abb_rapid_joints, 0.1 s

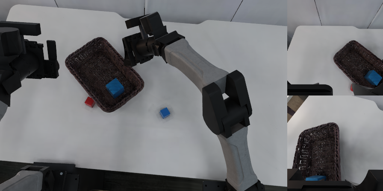R joints 32 136 111 -27 -24 7, 439 55 107, 26 64 -72, 61 -69 -39, 46. L joints -1 72 71 -43 -1 0, 331 301 252, 72 0 -70, -1 -100 -1, 74. Camera 21 1 877, 35 0 -94, 5 -100 2
T_ROB_R: MoveAbsJ [31.7,136.1,111.3,-27.4,-24.0,7.1], vmax, fine, tool0;
T_ROB_R: g_MoveTo 46.5;
T_ROB_L: MoveAbsJ [-0.9,72.5,70.9,-42.6,-1.0,0.2], vmax, fine, tool0;
T_ROB_L: g_MoveTo 74.0;

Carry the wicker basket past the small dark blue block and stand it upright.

T_ROB_R: MoveAbsJ [31.6,137.4,112.3,-26.9,-24.0,6.9], vmax, fine, tool0;
T_ROB_R: g_MoveTo 46.2;
